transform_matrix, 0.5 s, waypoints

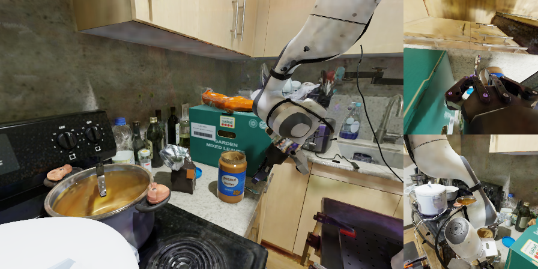R 427 -167 64, 44 5 -90, -11 99 0, 29. Camera 283 485 451, 50 -81 -31, -85 -53 2
matrix: -0.892 -0.111 0.439 0.427 -0.100 0.994 0.048 -0.167 -0.442 -0.001 -0.897 0.064; gripper: 0.029

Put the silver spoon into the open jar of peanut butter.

matrix: -0.894 -0.088 0.440 0.453 -0.079 0.996 0.038 -0.176 -0.442 -0.001 -0.897 0.023
